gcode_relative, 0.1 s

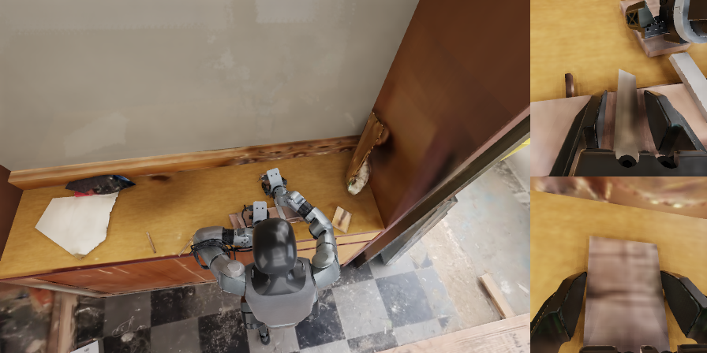R 431 -16 828, 77 20 -60, 25 -97 -1, 69. L 283 39 855, 79 -7 -61, -9 -100 0, 35. Camera -130 32 1907, 48 -2 -88, -8 -100 -2

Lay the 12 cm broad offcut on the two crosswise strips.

T1 G91 G1 X-0.2 Y1.1 Z6.7 A0.2 B-0.1 C0.1 S28.2
T2 G91 G1 X0.0 Y0.2 Z5.9 A0.0 B0.0 C0.0 S36.5
